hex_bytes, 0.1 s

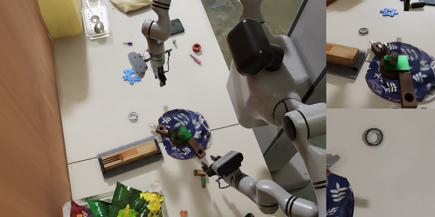R -15 1287 784, 4 100 1, -46 1 89, 39. L 166 1283 434, -41 71 58, 82 -1 58, 37. Camera 1385, 0 89 45, 100 0 0

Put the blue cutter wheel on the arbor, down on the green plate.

7F787780780F7FA803696800800800800800800654
